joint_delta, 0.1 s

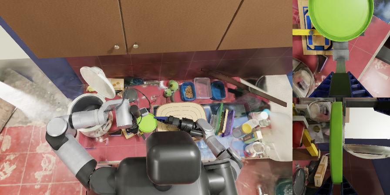R joints -21 -33 33 -69 35 -58 -122, 364 -18 184, 21 98 -1, 0 1 100, 13. L joints -79 65 -61 -128 87 85 69, 295 118 272, 7 -12 -99, -88 -47 -1, 22. Camera 8 49 1307, 41 -2 -91, -5 -100 -1

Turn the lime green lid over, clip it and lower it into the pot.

R500500500500500500500487 L491480497517498504497478
